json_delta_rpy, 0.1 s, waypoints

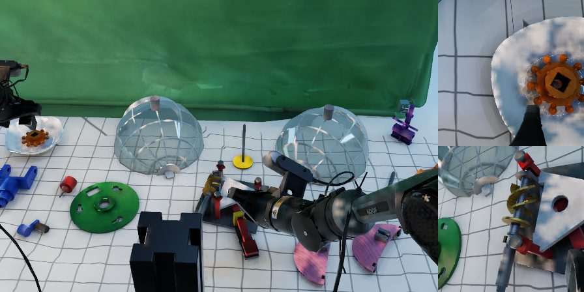R 376 -50 75, 68 46 -58, 6 -81 -58, 0. L 572 440 91, 51 -1 -86, 0 -100 1, 50. Camera -228 -36 718, 76 5 -64, 6 -100 0

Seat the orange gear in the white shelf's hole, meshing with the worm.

{"right": {"position": {"x": 0.2, "y": -0.1, "z": 0.1}, "rotation": {"roll": 0.1, "pitch": -0.1, "yaw": -0.2}}, "left": {"position": {"x": 22.7, "y": -5.2, "z": -35.8}, "rotation": {"roll": -0.6, "pitch": 0.1, "yaw": -0.7}, "grip": 0.52}}
